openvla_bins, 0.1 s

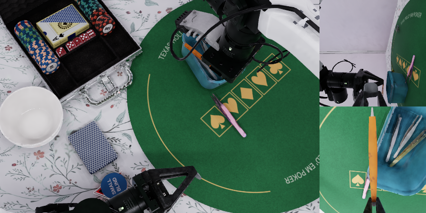R 118 -66 861, -10 38 92, 64 -69 35, 5. L 47 111 757, 86 -46 22, -5 36 93, 17. Camera 879, 5 -36 -93

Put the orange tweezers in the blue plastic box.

127 125 130 127 134 142 3 128 128 128 128 128 128 41
